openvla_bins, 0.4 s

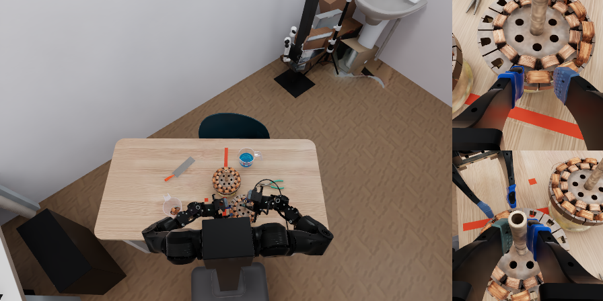R 85 238 1234, -77 9 63, 27 -85 45, 14. L 16 284 1281, 81 10 58, 23 85 -48, 30. Camera 1370, -2 -48 -88

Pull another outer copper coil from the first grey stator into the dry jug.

128 128 128 128 128 127 0 131 128 130 128 128 128 83
